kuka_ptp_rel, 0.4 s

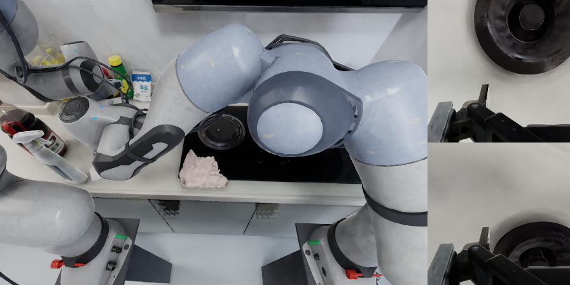R joints 57 44 18 -87 -30 134 68, 258 331 59, 18 6 -98, -37 93 -1, 88. L joints -4 7 12 -144 -7 139 -8, 406 410 58, -20 -9 -98, -37 93 0, 87. Camera -102 -3 687, 59 3 -81, 3 -100 -1

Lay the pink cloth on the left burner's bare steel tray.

R: PTP_REL {A1 -0.30, A2 0.10, A3 0.37, A4 0.22, A5 -0.31, A6 -0.20, A7 0.06}
R: GRIP(88.0)
L: PTP_REL {A1 0.28, A2 0.01, A3 -0.23, A4 0.00, A5 -0.26, A6 0.16, A7 0.17}
L: GRIP(87.8)
